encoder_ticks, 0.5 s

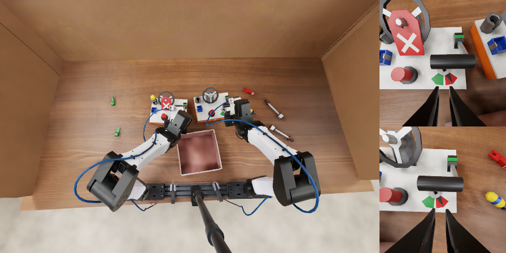R joints 12 88 42 -7 2 2, 360 -178 80, 59 9 -80, 15 -99 0, 16. L joints -36 90 44 -11 -21 -25, 326 86 85, 62 -2 -79, -6 -100 -3, 16. Camera 31 33 899, 31 -1 -95, -2 -100 0
2187,3049,2522,1966,2072,2076,16,1637,3071,2549,1924,1811,1764,16

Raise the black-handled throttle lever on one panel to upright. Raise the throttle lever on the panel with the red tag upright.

2187,3141,2706,1887,2078,2076,16,1690,3157,2728,1847,1853,1803,16
